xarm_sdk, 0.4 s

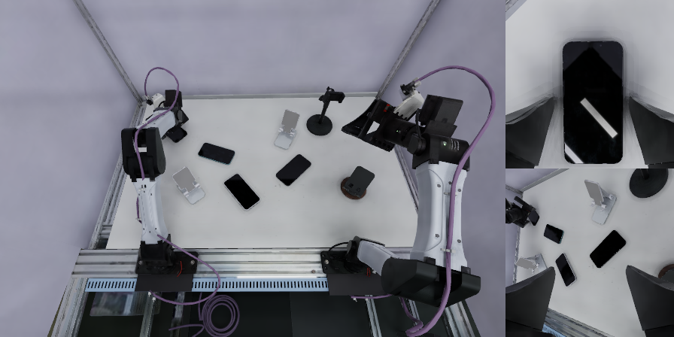R 300 -280 309, 78 39 -48, 7 -83 -56, 90. L 567 393 21, 49 56 -67, 75 -66 -1, 90. Camera -127 5 847, 50 2 -87, 0 -100 -2
right.set_servo_cartesian([299.8, -280.1, 308.8, -130.8, -42.6, -32.9])
right.set_gripper_position(850)
left.set_servo_cartesian([566.9, 392.6, 20.6, -179.1, -47.6, 47.7])
left.set_gripper_position(844)

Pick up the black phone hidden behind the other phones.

right.set_servo_cartesian([299.9, -280.1, 308.9, -130.8, -42.6, -32.9])
left.set_servo_cartesian([568.0, 392.6, 21.2, -179.4, -47.9, 47.9])
left.set_gripper_position(808)
